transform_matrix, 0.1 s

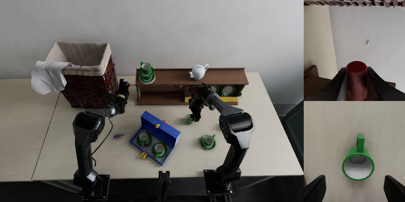R 346 -216 96, 1 9 -100, -100 4 -1, 71. L 527 162 150, 95 -9 -31, 31 -2 95, 23. Camera -158 4 998, 55 0 -83, -3 -100 -3
right matrix: -0.044 -0.999 0.013 0.346 -0.995 0.045 0.087 -0.216 -0.087 -0.009 -0.996 0.096; gripper: 0.071
left matrix: 0.088 0.308 0.947 0.527 0.996 -0.017 -0.087 0.162 -0.011 0.951 -0.309 0.150; gripper: 0.023

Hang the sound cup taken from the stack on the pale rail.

right matrix: -0.101 -0.995 0.012 0.342 -0.991 0.102 0.086 -0.212 -0.087 -0.003 -0.996 0.068; gripper: 0.072
left matrix: 0.060 0.307 0.950 0.527 0.998 -0.010 -0.060 0.174 -0.009 0.952 -0.307 0.150; gripper: 0.012
